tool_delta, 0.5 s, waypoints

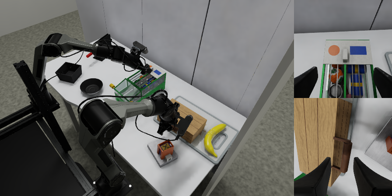R 111 710 523, 29 90 33, -53 44 -73, 34. L -16 652 844, 53 70 48, 67 0 -74, 90. Camera 836, 0 73 69, 100 0 0

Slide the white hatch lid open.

R488512497503500513499 L500500500500500500499
